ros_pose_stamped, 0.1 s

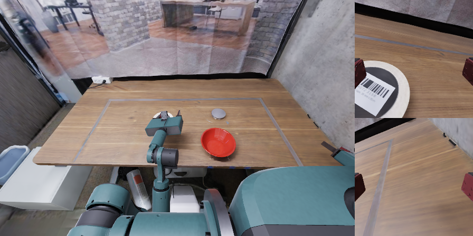R 325 -410 88, 94 2 -35, -9 -95 -31, 86. L 497 298 117, 95 -17 -25, -10 -96 25, 86. Camera 0 247 624, 68 2 -73, 1 -100 -2
right_pose: {position: {x: 0.3248, y: -0.4097, z: 0.0882}, orientation: {x: -0.812, y: 0.127, z: -0.561, w: 0.101}}
right_gripper: {position: 0.0860}
left_pose: {position: {x: 0.4973, y: 0.2980, z: 0.1172}, orientation: {x: 0.789, y: 0.037, z: 0.599, w: 0.133}}
left_gripper: {position: 0.0860}

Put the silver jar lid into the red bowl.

right_pose: {position: {x: 0.3249, y: -0.4116, z: 0.0894}, orientation: {x: -0.812, y: 0.127, z: -0.562, w: 0.101}}
left_pose: {position: {x: 0.5164, y: 0.2676, z: 0.1104}, orientation: {x: 0.799, y: 0.018, z: 0.582, w: 0.148}}
